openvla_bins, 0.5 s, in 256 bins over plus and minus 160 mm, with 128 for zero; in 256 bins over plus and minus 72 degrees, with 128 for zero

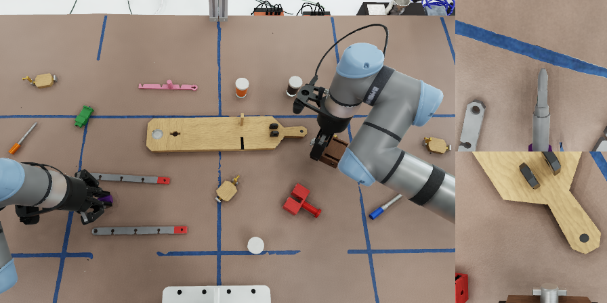R 257 -12 823, 1 53 85, 52 -72 45, 78. L -323 128 779, 24 26 94, -30 -90 33, 22. Camera 813, 2 -35 -94

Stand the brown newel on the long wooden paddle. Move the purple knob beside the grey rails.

24 141 103 111 181 184 110 169 133 138 128 129 130 1
